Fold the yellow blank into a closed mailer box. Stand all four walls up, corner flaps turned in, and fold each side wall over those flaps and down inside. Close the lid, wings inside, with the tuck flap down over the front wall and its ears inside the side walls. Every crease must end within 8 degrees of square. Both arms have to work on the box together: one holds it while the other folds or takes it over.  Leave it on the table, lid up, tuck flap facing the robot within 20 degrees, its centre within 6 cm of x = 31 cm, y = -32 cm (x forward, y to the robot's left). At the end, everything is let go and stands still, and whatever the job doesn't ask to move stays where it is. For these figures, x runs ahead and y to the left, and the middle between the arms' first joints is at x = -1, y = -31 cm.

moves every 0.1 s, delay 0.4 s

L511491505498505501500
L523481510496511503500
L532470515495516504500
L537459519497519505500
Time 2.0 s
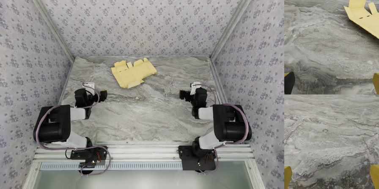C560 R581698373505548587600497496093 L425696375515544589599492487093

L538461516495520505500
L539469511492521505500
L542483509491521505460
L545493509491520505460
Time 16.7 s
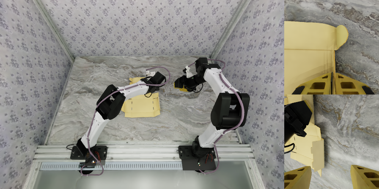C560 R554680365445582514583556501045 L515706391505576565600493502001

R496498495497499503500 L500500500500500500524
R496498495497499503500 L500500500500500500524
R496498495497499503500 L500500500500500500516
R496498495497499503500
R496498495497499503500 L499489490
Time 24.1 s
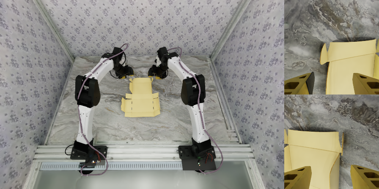C560 R519699401460590515591541500045 L476697402540589521591459502045

R496515507 L505522501
R495512505 L508517499
R494508504 L511512499
R495505504 L510508499
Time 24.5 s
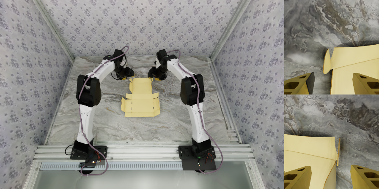C560 R519703402460590516591541500045 L477701404540589522591458502045

R496504504 L511506500
R496503505 L510504502
R495502506 L510503503
R494501506 L511502504
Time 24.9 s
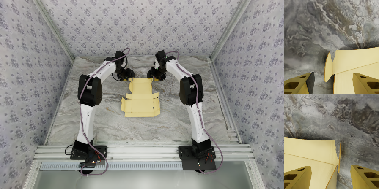C560 R517705402460590516591541500045 L479705403540589520591459501045

R496501506 L509501504
R497499507503501501500 L506501504
R498498508503501501500 L503502504
R499498508503501501500 L502502504
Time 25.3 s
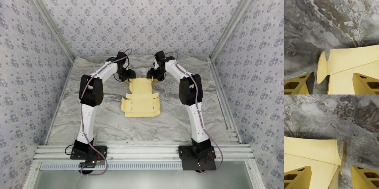C560 R517706402460590516591540500045 L481705403541589519591459500045

R498498508503501501500 L502502504
R498498508503501501500 L501502504
R499498508503501501500 L502502504
R499498508503501501500 L502503504
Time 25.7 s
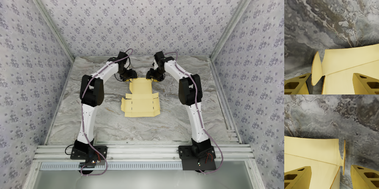C560 R516706401460590515592540499045 L482705403541589520591458500045

R498498508503501501500 L501503504
R498498508503501501500 L501503503
R498498508503501501500 L501502503
R499498508504500501500 L501502503
R498498508504500501500 L501502503
R499498507503500501500 L501502503
R499499506 L501502503
R499499506 L501502503
R499499506 L501502503
R499499506 L501502503
R499498506 L501502503
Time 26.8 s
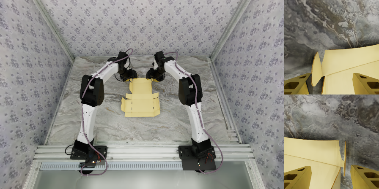C560 R516706402460590516591541499045 L482705403541589520591458500045

R499498506 L500501503
R500498505 L500500502
R500499504 L499499502
R500499504 L499499502
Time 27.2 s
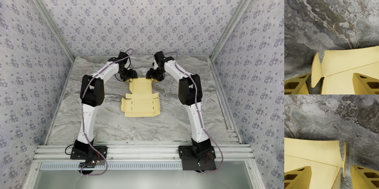C560 R516706402460590516591541499045 L483706403540589520591458502045

R500499504
R500499504 L499499501
R500499504
R500499504502500500488 L499499501501501500488
R500499504502500500488 L499499501501501500488
R500499504502500500494 L499499501501501500494
R500499504
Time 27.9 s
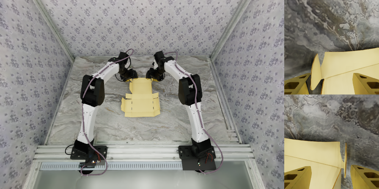C560 R516706402460590516591541499045 L483706403540589521591459503045

R500499504
R500499504
R500500503502500500487 L499499500500501500488
R500500502501500500487 L499499500500501500487
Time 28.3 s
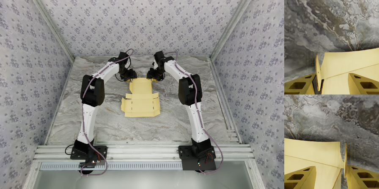C560 R516706402460590517591541499034 L483706403540589521591458503034

R500500501501500500494 L499499500500501500493
hold
hold
hold
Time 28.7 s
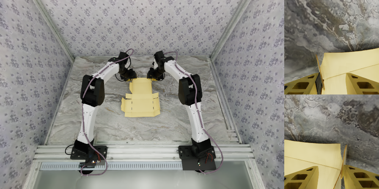C560 R515706403460590518591541500022 L483706404540589521591458502022

hold
L500501498
R508485495499500500523 L493485494499500501524
R516469491499500500523 L485470490499500500524
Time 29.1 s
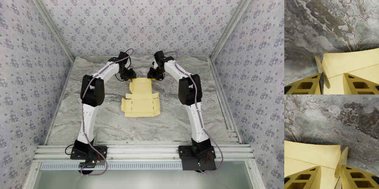C560 R515706403460590518591541500022 L483705404540589521591458502021

R519459490499500500512 L482459488499500500512
R521449489 L480447489
R521439491 L480437491
R519435491 L483433492503500498500
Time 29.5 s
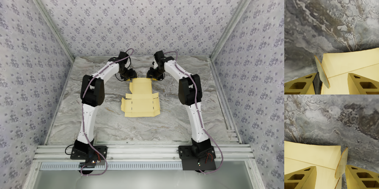C560 R515706404460590519591541500038 L483705403540589521591459501039

R516447476499497503500 L485448476499502497500
R515462459495495504500 L486466459494504496500
R513476451492494504500 L487480451491504496500
R511484447490494505500 L488489445489504495500
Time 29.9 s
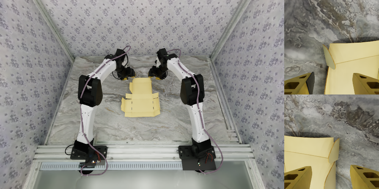C560 R520699403461591517592540498044 L478698402539590520592460502045

R510487448490493506500 L489492445489504495500
R509486450491494507500 L490491449490504494500
R506488453495495508500 L493493452494503493500
R503493453498496509500 L496498453498502492500
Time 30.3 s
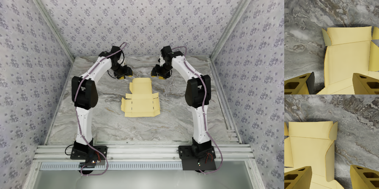C560 R524692395460591514592540499044 L475690394541590516591458500045

R500495460500497509500 L497502457499501493500
R497504479503498509500 L500509477503500493500
R495509495505498508500 L502513494505500494500
R495513501505498507500 L502518499505500495500
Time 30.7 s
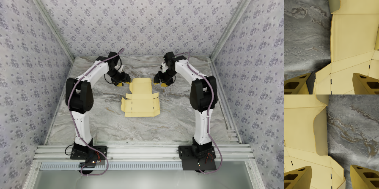C560 R528694379458591502591542497044 L472692380544590504590456502045

R495507502504498506500 L501512500504500496500
R495506502503498506500 L501512499503500496500
R496508500502498506500 L501513497501500496500
R497511496500498505500 L500516495500500496500
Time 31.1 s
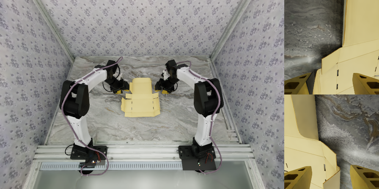C560 R529701371456590500590544497044 L471698372546589503589454502045

R498509495499498504500 L500513494498500497500
R498508496499498504500 L499514494498499497500
R498508496498498504500 L499514493498499497500
R499510494498498504500 L498515492497499497500
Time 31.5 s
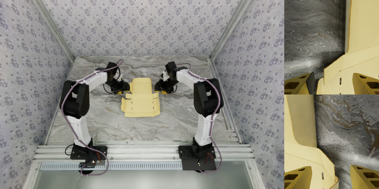C560 R528704373454589504589546499044 L471702373548588507588452500045

R499511493497498504500 L498515492497499497500
R499511493497498504500 L498515492497499497500
R499508494498499505500 L498513491497499497500
R499505494498499504500 L497510492497499498500
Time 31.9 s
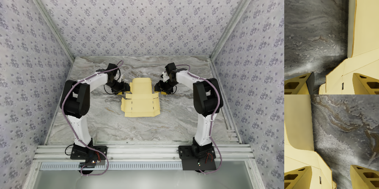C560 R528706373453588506588547500044 L472704373548587507587452499045

R500503494498499504500 L497508492497499498500
R500501495498499504500 L497507492497499498500
R500501494497499504500 L497507491496499498500
R500501493497499503500 L497507491496499498500
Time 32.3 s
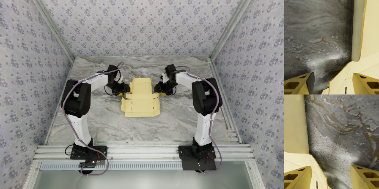C560 R528709373453588505588547500044 L472707373549587508587451499045

R500501493497499503500 L497507491496499498500
R500501493497499503500 L497506491496499498500
R500501493497499503500 L497506491496499498500
R500501493497499503500 L497506491496499498500
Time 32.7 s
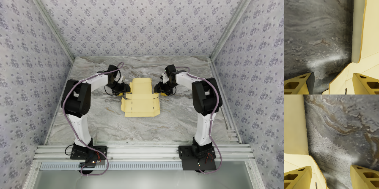C560 R528709373452588506588548500044 L472707374549587508587451499045

R500501494497499503500 L497506491496499498500
R500501495498499502500 L497506491496499498500
R500501495 L497505491496499498500
R500501495 L497505492497499498500
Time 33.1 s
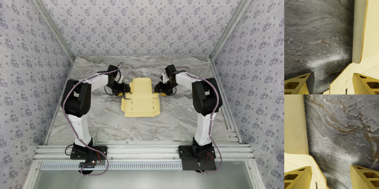C560 R527709373452587505588548500044 L472707374549587508587451499045

R500501496 L498503494
R500501496 L499502496
R500501496 L499502496
R500501496 L499502496
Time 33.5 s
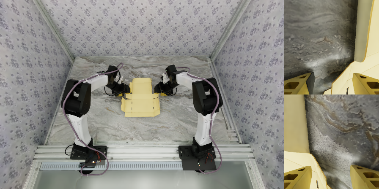C560 R527709373450587505587550499044 L472708373550586507587450500045

R500501496 L499502495
R501501496 L499502495
R501501496 L499502495
R501501496 L499502495
R501501497 L499502496
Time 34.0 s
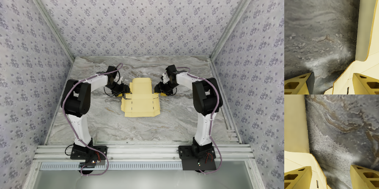C560 R527709372450586505586550499044 L472708373551586506586449500045

R501501497 L499502496
R501501497 L499502495
R501501496 L499502495
R494501496 L506502496
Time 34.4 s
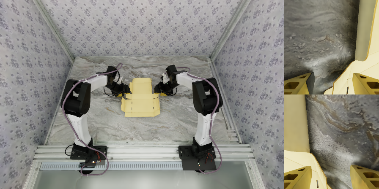C560 R527709372449586504586551500044 L472708373552585506586448501045

R487501497 L513502496
R483501497 L518502496
R477501497 L523502497
R477496499499501497500 L522496498499499504500
R482490502499502495500 L517489500499498506500
R484480503500503491500 L516479501499498510500
R485471503501503488500 L516470500500498513500
R490477502501503489500 L512477499499497511500
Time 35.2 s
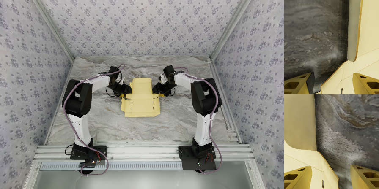C560 R523709370449586502586551501044 L476708371552585505585448499045

R495486501500504492500 L506488496498497509500
R503494501499505493500 L498495495497496507500
R504494503500505495500 L497495498498496505500
R503493505501504496500 L498494501499497504500
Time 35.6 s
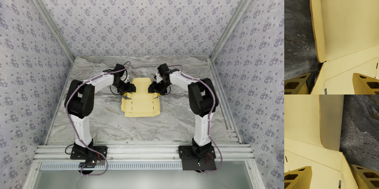C560 R516704371453588502588547503044 L482703372548588506588452497045

R502493505501503497500 L499493501500497503500
R501493505502503497500 L499493501500497503500
R501493505502503497500 L500493502500498503500
R501493505502503497500 L500493502500498503500
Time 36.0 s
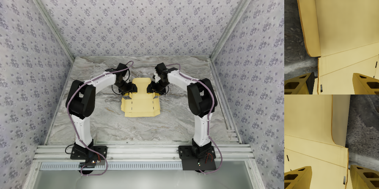C560 R516703370456590501590544502044 L483703371544590505590456499045

R501493505502503497500 L500493502500498503500
R501492505502503497500 L500493502500498503500
R500492505501502498500 L500493502500498503500
R499492504 L500493502500498503500
R499493504 L500494502
R499495502 L500497499
R499495502 L500499498
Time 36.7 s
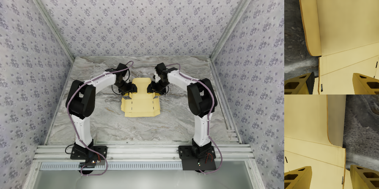C560 R516704370458591502591542500044 L483703371544590505590456500045

R499495503 L501499498
R499495503 L501499499
R499495503 L502499499
R499495503 L502499499
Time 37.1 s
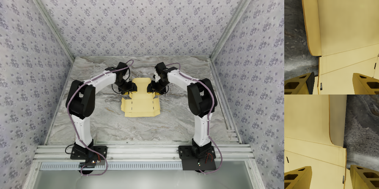C560 R516703370458591502591542500044 L483701371542591506591458501045

R499495503 L502499500
R499495503 L502499500
R499495503 L501499500
R499495503 L502499500
R499495503 L502499500
R499496503 L501498500
R499498501 L501498500
L502498500
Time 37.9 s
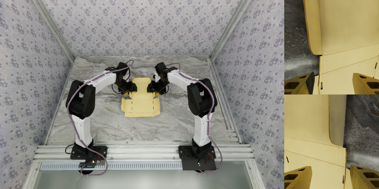C560 R516703370458591502591542500044 L482701371541591505591458501045

L502498500
L502498500
L502499500
R500500500500500499485 L502499500501500500482
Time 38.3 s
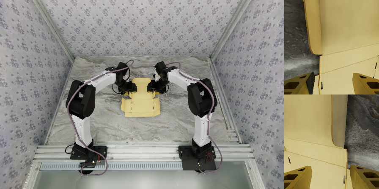C560 R516702371458591503591542500044 L482701371541591505591459501045

R500500500500500500485 L502498500501500500482
R500500500501500500476 L502498500501500500473
R500499501501500500483 L502498500501500500481
R500499501501500500491 L502498500501500500491
L502498500
R508483500500500500531 L495482499501500499538
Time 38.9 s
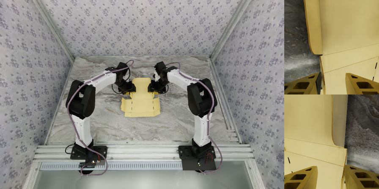C560 R516702371459591503591541500026 L482701371541591505591459502023

R515467499500500500531 L487466498501501499538
R511452486501500501517 L492451485501500499519
R505442472 L499438472503500499500
R507453460505500502500 L497449461507499498500
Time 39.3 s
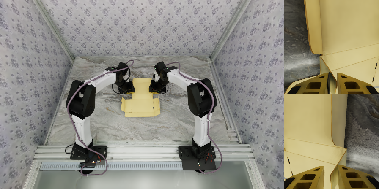C560 R516702371459591503591541500021 L482701371541591505591459502017

R511473453507502502500 L493468454508497497500
R515496449506504502500 L488491449508496497500
R511504468506504502500 L490501468507495498500
R507500479511505504500 L494498477511495497500
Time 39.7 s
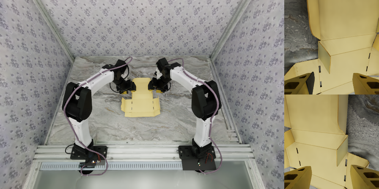C560 R518690368459591505591541500045 L481691367541591506591459502045

R506496481515505506500 L496494478515494495500
R509496471515506506500 L493495469516494495500
R505493481514505506500 L495492478514495495500
R504499485511504507500 L496498483511496494500
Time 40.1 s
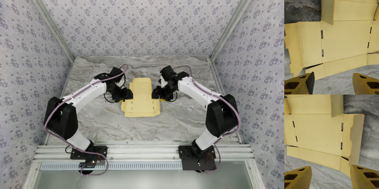C560 R523687349460591506591541499045 L477687350541591509591459503045

R504508483508503507500 L496506482508496493500
R506513480505502506500 L495512477506498494500
R502520490505501505500 L497520488506498494500
R498525504506501505500 L500524503506499495500
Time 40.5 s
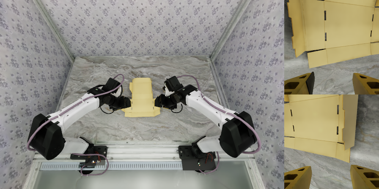C560 R526687338457589516590544499045 L475687338543589518590456502045

R496530510506500504500 L501528509506499495500
R496526511506500504500 L502524511506499496500
R495521512506500505500 L502520512507499495500
R495516512506500505500 L503516512507499495500
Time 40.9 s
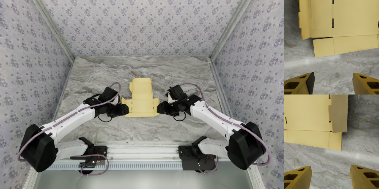C560 R529693331456588518589545498045 L472693330544587520589454503045

R495514510506500505500 L503514511506499495500
R496508509505500505500 L503508509505500496500
R497507508505500505500 L502506508505500496500
R497507507504500505500 L501506507505499496500
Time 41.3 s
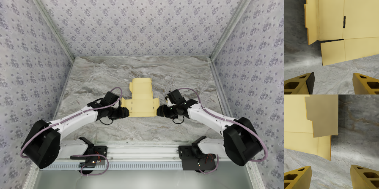C560 R529702331455588518589546498045 L472701330545587520589454503045

R497510505503500504500 L500510505504499496500
R498511504502500504500 L500511504503499496500
R497510504503500504500 L500510505503500496500
R497508504503499504500 L501507506503500496500
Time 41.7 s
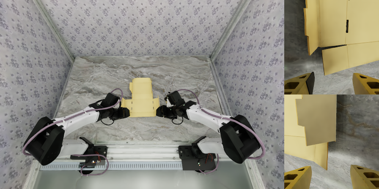C560 R529704332454587520588547499045 L472704331546586522588453502045

R498505504503500504500 L501504505503500496500
R497502504502500504500 L501501503503500496500
R498501503502500504500 L501501502503500496500
R498502503502499504500 L500501501502500497500
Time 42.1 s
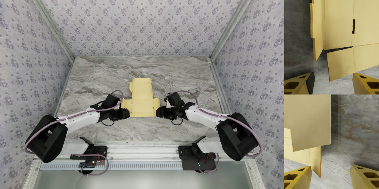C560 R529708332454587520588547499045 L472708332546586523588453503045

R498502503502499504500 L500501501502500497500
R498502503502500504500 L500501501502500497500
R498502502501499504500 L500501501502500497500
R498502501501499504500 L500501501502500497500
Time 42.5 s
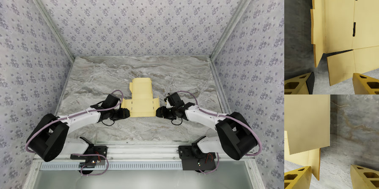C560 R528708332454586521588547499045 L472708332546586523588452502045

R498502501501499503500 L500501501502500497500
R498501501501499503500 L500501501502500497500
R498501501501499503500 L500501500502500497500
R498501501501499503500
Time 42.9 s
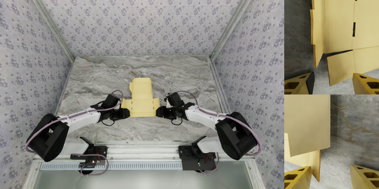C560 R528708333454586521588547499045 L472708332546586523588452502045

R498501501501499503500 L499502498
R498502501501499503500 L498502498
R498502501501499503500 L498502498
R499501501501499503500 L498502497
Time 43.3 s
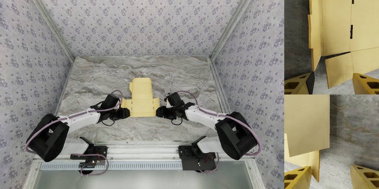C560 R529708333454586521588547499045 L473708333548584525586450501045

L498502497
L498502497
L498502497
L498502497
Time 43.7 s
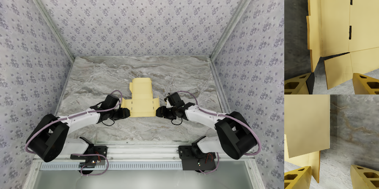C560 R528708333453586521587548499045 L473708333549583526586449501045

L498502497
L498502498
L498502498
R493500500 L504502498
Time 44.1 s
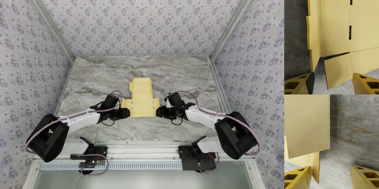C560 R528708333452585521587550499045 L473708333549583526586449501045

R487500500 L511502498
R482501500 L517502498
R479500501 L522502500
R482494502501504496500 L520495502499499504500
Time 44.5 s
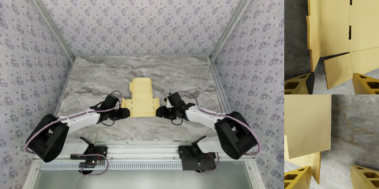C560 R528708333451584522586551500045 L473708333549583526586449501045

R486488504501505494500 L517488503500498506500
R487478506503507490500 L516478505502496510500
R488470508505509487500 L516469508505495512500
R493478506504508488500 L513474510505495510500
